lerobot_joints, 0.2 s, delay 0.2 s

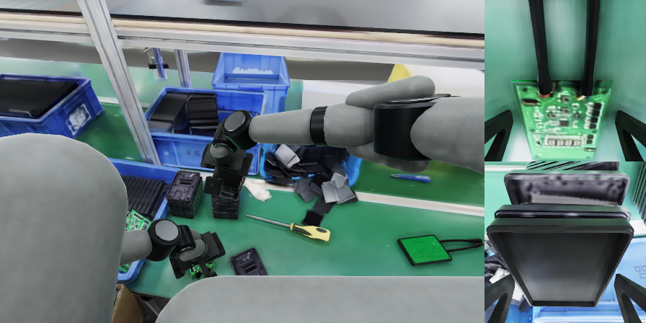R joints -61 -3 -82 -63 -45 -2 -67, 541 95 173, 32 -14 -94, 30 95 -4, 89. L joints -18 60 -65 -111 -70 -3 -56, 335 181 13, 10 6 -99, -48 88 1, 89. Torso joints 700. Base. Camera 62 60 694, 70 0 -71, 0 -100 0
{"right_j1.pos": -61.5, "right_j2.pos": -3.0, "right_j3.pos": -82.4, "right_j4.pos": -63.3, "right_j5.pos": -45.5, "right_j6.pos": -1.6, "right_j7.pos": -67.1, "right_grip.pos": 99, "left_j1.pos": -18.1, "left_j2.pos": 59.7, "left_j3.pos": -64.6, "left_j4.pos": -111.2, "left_j5.pos": -69.6, "left_j6.pos": -3.1, "left_j7.pos": -56.4, "left_grip.pos": 99, "t1.pos": 699.8, "forward.pos": 0.0, "left.pos": 0.0, "turn_left.pos": 0.0}

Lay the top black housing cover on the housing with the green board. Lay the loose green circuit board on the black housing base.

{"right_j1.pos": -61.2, "right_j2.pos": -2.7, "right_j3.pos": -82.5, "right_j4.pos": -63.3, "right_j5.pos": -45.5, "right_j6.pos": -1.3, "right_j7.pos": -66.7, "right_grip.pos": 100, "left_j1.pos": -18.2, "left_j2.pos": 59.5, "left_j3.pos": -64.2, "left_j4.pos": -110.5, "left_j5.pos": -69.4, "left_j6.pos": -3.8, "left_j7.pos": -55.7, "left_grip.pos": 100, "t1.pos": 699.8, "forward.pos": 0.0, "left.pos": 0.0, "turn_left.pos": 0.0}
